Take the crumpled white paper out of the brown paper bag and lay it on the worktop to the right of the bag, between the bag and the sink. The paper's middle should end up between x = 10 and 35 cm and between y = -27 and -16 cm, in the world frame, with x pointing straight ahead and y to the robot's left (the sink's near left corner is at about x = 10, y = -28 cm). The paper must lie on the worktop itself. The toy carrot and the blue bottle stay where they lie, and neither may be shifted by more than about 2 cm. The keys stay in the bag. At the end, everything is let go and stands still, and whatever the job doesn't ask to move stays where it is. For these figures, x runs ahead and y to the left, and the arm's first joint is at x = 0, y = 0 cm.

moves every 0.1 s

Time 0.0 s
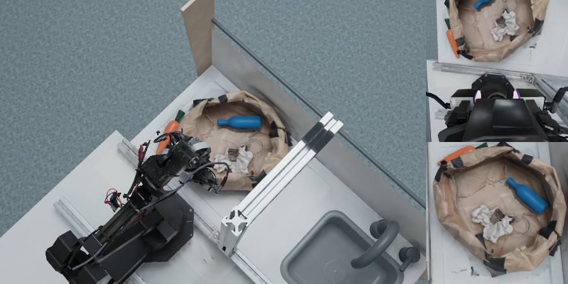C574 R491742302503600504421499561043

R504504504500513500500
R508508506500525499500
R512513510500536498500
R514517512500544499500
R515518514499546499500
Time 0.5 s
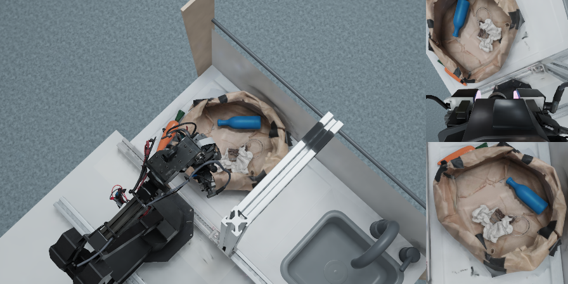C574 R495746306507600505473497596043

R514519513499546499500
R514519514498545499500
R514519513498546498500
R514519513497545498500
R513520512497545499500
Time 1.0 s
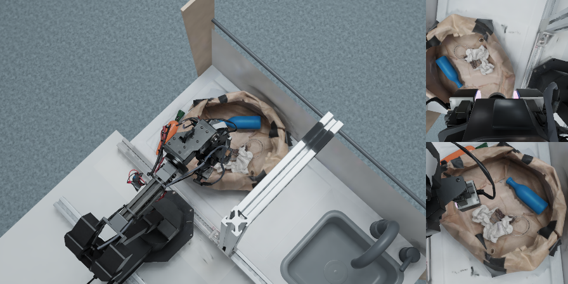C574 R503754312509600496558498581043

R513520513497545499500
R513520513497546499500
R514520512497546500500
R513520513497545500500
R514520513497546500500
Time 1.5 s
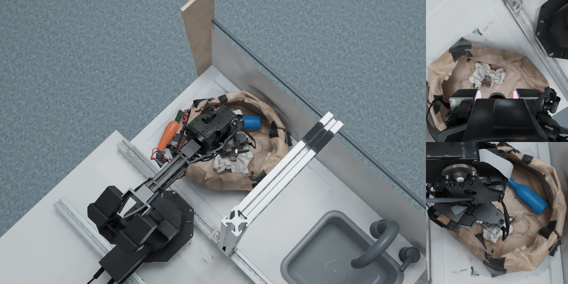C574 R508765318501599486600500508043

R514520512497546500500
R512518511498539500500
R510515508498533501500
R507508505499518500500
R505503502500504500500
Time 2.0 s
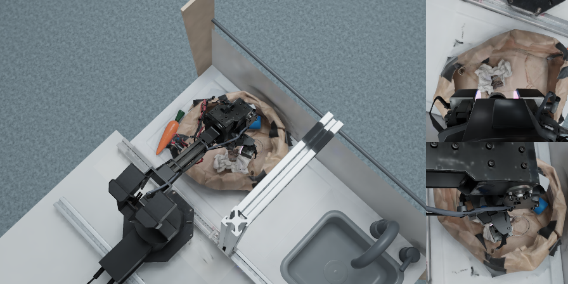C574 R512771322493598484590499456043

R502501500
R502500500
R502500500
R502500501
R502500501
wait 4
R501506500
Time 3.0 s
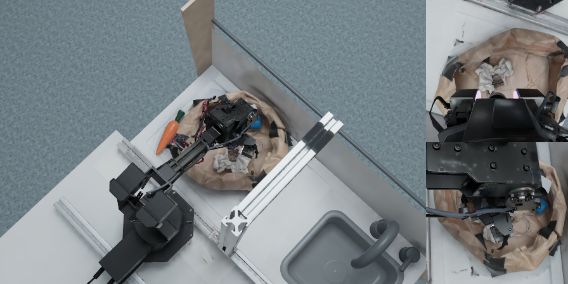C574 R513771322493599485590499456043

R501512501
R501525501
R501535502
R501539497
R502537494
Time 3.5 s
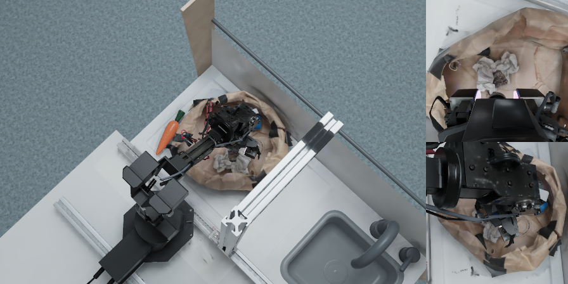C574 R515784324495599487590499456043

R503531492
R504527491
R505520491
R506515490
R505513492
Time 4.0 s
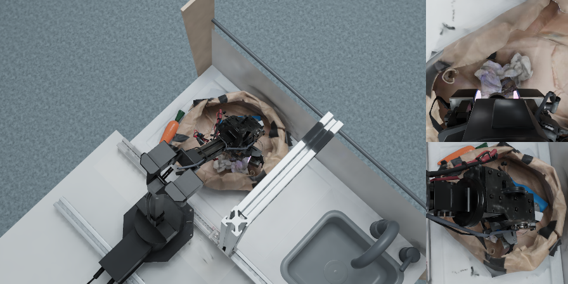C574 R518794322493599488589500454043

R503514493
R500513495
R499512496
R498507497
R497503497
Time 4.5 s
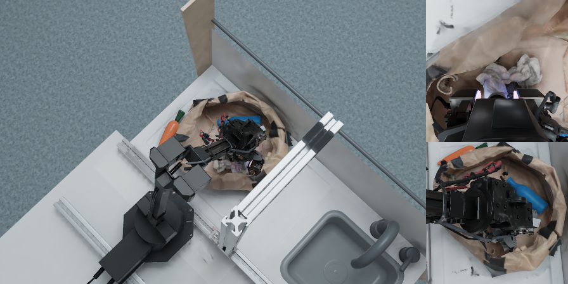C574 R519799321493599487588500453043

R498501498
R499501498
R499501498
R499501498
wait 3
R499504500
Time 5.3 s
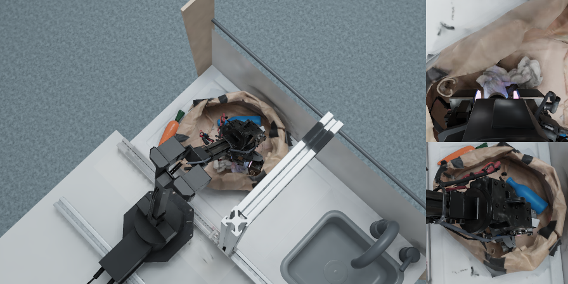C574 R519799321493599487589500454043

R500508500
R499506500499501500483
R499502500499501500483
R500500499500500500488
R499500500500500500490
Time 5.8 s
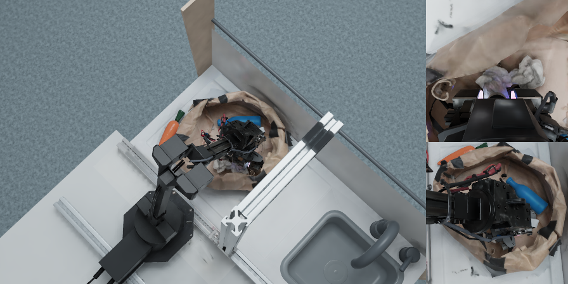C574 R519801321493599486589500455036

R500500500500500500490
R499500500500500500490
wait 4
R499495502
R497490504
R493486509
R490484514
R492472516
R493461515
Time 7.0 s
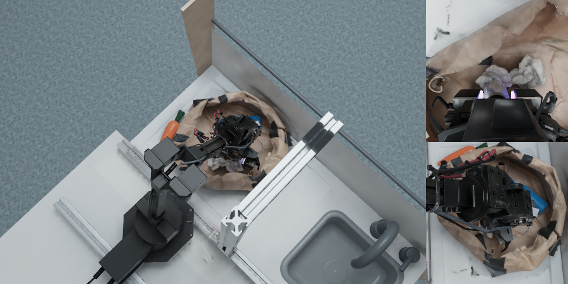C574 R515795322491598483589500454036

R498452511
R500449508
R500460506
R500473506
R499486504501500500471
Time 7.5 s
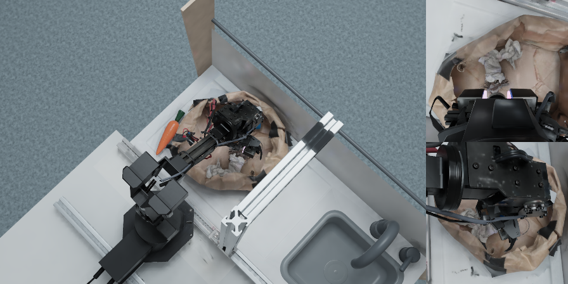C574 R516778323493598483589499454019

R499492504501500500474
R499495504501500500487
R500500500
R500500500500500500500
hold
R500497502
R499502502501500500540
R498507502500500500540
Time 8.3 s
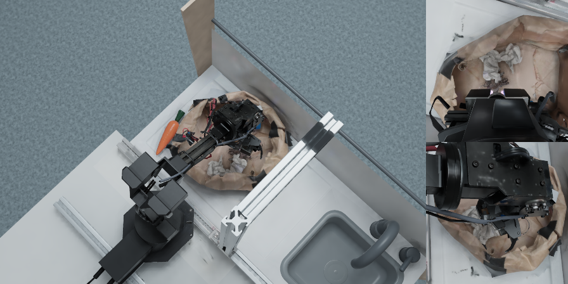C574 R516778323493598483589499454019

R497514500499500501532
R496518500499501501513
R497520499
R498521498498500502500
R499520497
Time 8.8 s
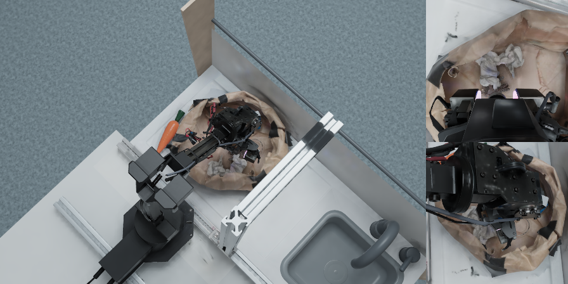C574 R515786323491598483588499453042

R499520496
R500519494
R501518493
R501515491
R502512489
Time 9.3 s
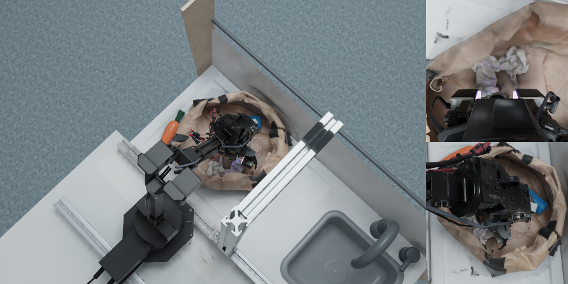C574 R514794321491598483589500454042

R503511488
R504511489
R502511493
R501512497
R501511499
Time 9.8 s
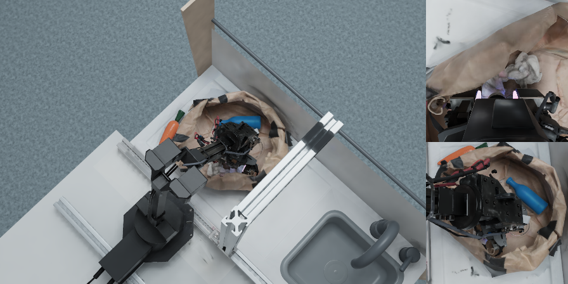C574 R515799318491598483589500454042

R501510499
R500507499
R500505499
R500505500
R500505499
R500504499
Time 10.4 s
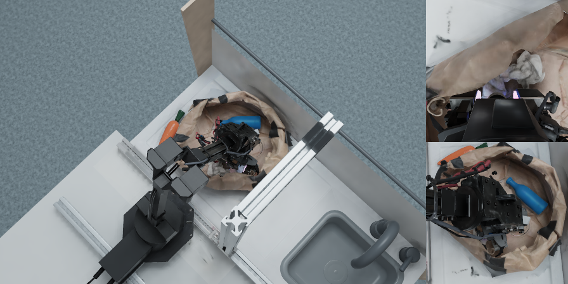C574 R515800318492598483589499454042

R500504499
R499504499
hold
hold
R499499500499500501483
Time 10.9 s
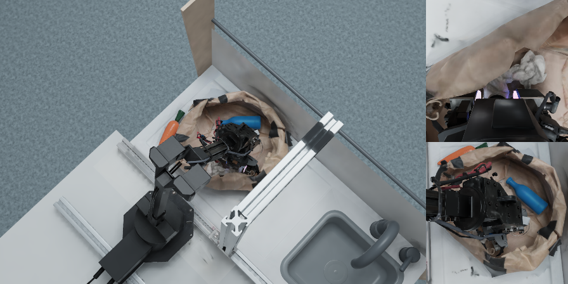C574 R516801318492598483589499454040

R499500499499501501483
R500500500500501500488
R500500500500500500488
R500500500499500500489
hold
R500495502
R500490503
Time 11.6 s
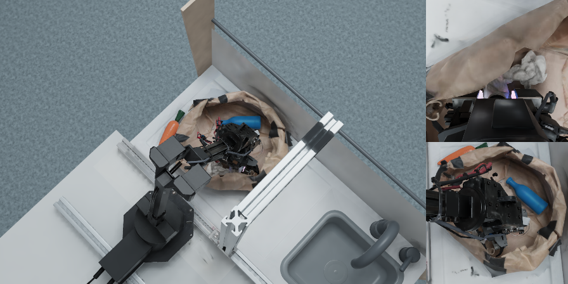C574 R515801318491598482588500453037

R500487509
R501484516
R501483521
R500483525
R500471521
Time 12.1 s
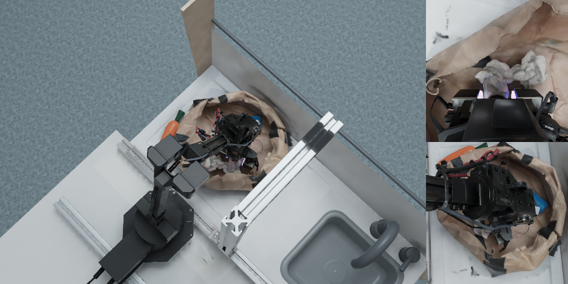C574 R515797321489597478588500453037

R500459516
R501452511503500498490
R502451508504500498490
R501462506503500498490
R501474505503500498490
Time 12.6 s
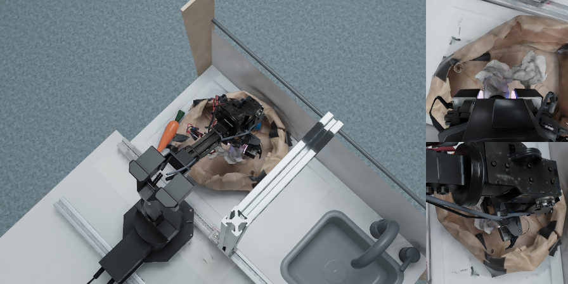C574 R515779324488597478588500452037

R500486504
R500491504502500498490
R500493503
R499493503
R499493503
R500493504503499499490
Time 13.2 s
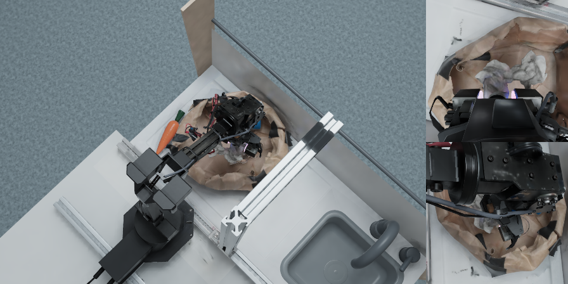C574 R515777324489597479588500452037

R499496502
R499497502
R500499500
hold
hold
R503499494
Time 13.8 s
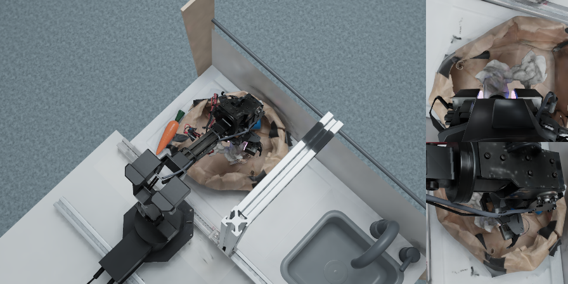C574 R515776325490598481588500453037

R506498488501499499490
R514497473503499498490
R521496460504499497490
R527496445506501497490
R530497441508500495490
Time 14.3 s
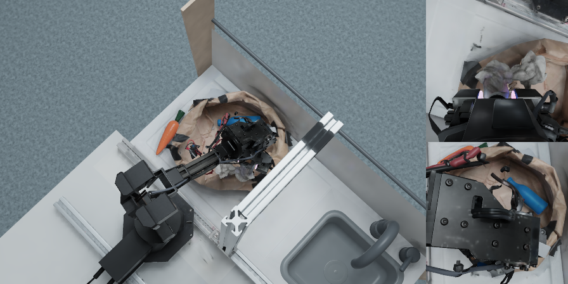C574 R522774310493599488592502460037

R531500438508501495490
R529502439508501496490
R527509441506502497490
R526515445505503498490
R517530464502503499490
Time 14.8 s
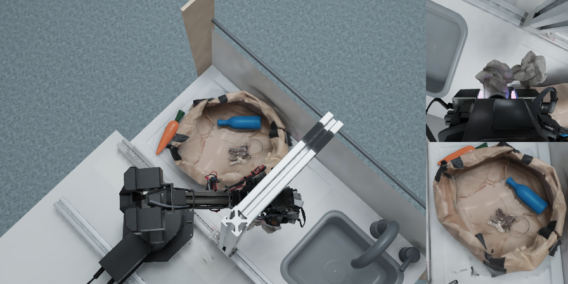C574 R536776284501600499593499463037

R508546482501503500490
R501550494
R496550497
R496539498
R496529497
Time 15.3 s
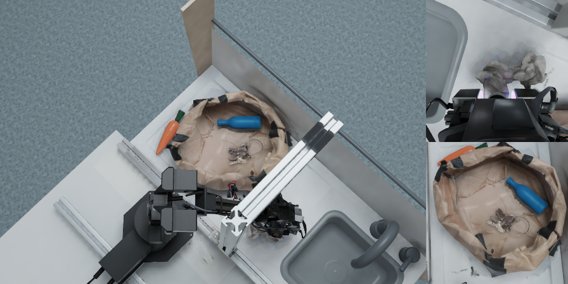C574 R539795282502600500593498463037

R497521497
R497517498
R497511498
R497506497
R497504497500501501514
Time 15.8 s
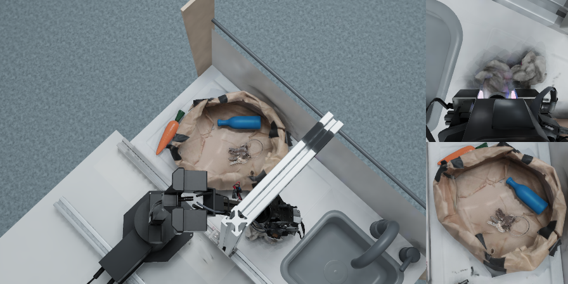C574 R538800282501600500593499463037

R498504498500501501506
R498504497
R498504497
R499502498
R499501499
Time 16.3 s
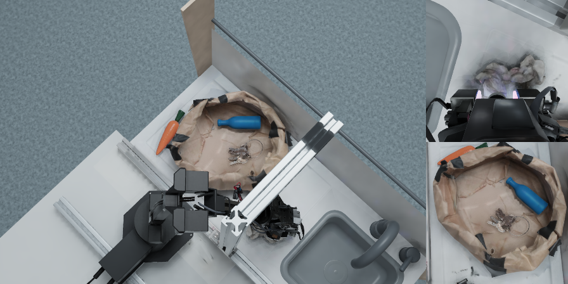C574 R538800282501600500593499463041

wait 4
R500495500
R500490500
R500481499
R500474499
R502460500
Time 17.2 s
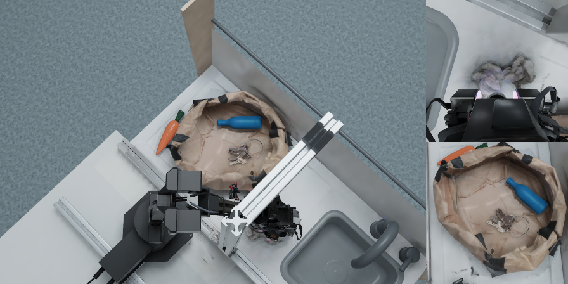C574 R536795282497600500593503462041

R504451500
R504445500
R503443500
R503449500
R504455501499500497500
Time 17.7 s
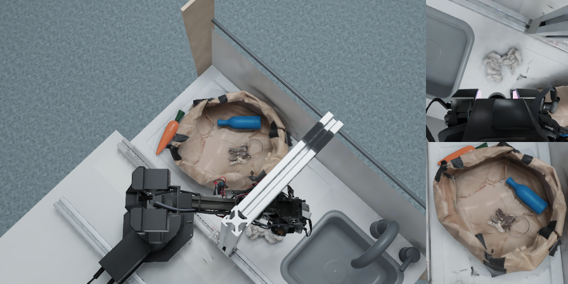C574 R537772281498600500593502462041

R503468501
R502478501
R501488501
R500494502
R500496501
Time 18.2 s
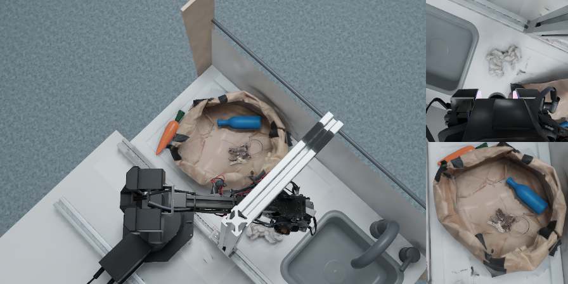C574 R538765281499600500593501462041

R499496501
R499496501
R500496501
R500497500
R500498500
hold
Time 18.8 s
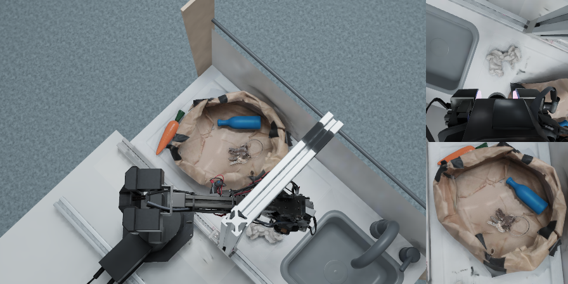C574 R538764281500600500593500462041

hold
hold
hold
hold
hold
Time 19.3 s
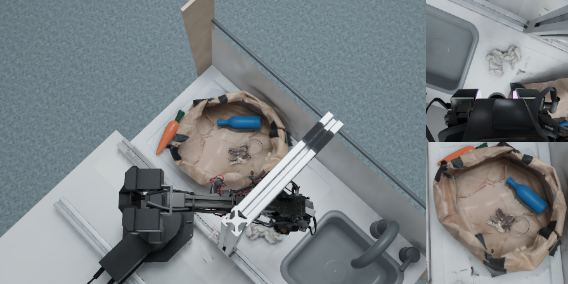C574 R538764281500600500593500462041

hold
hold
hold
hold
hold
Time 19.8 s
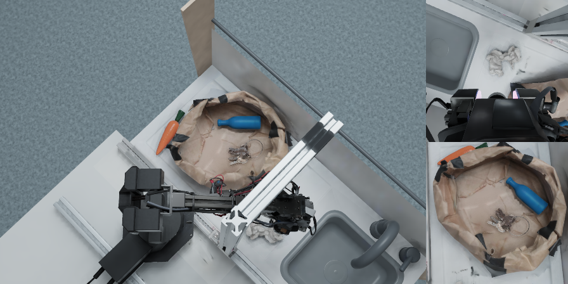C574 R538764281500600500593500462041

done
